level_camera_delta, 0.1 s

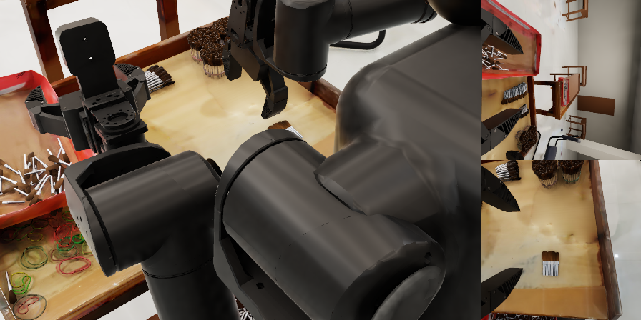R 19 674 798, -10 99 14, 57 17 -81, 94. L -211 489 623, -43 26 86, 89 -2 45, 94. Camera 734, 0 72 70, 100 0 0

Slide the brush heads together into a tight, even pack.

done
